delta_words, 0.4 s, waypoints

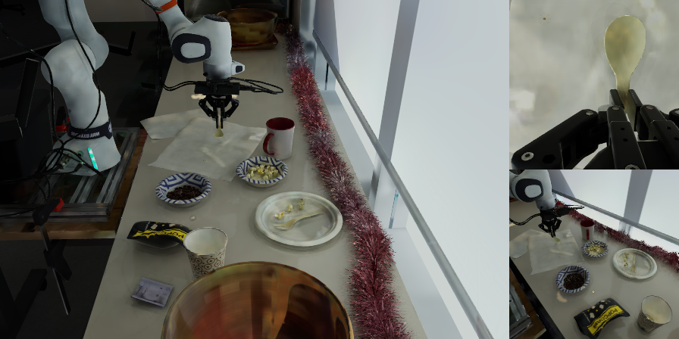R -116 675 1364, -1 100 0, -100 -1 3, 11. Camera 738, 0 53 85, 100 0 0

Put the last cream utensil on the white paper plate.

R right 37 up 16 near 141 cw 15 close 11
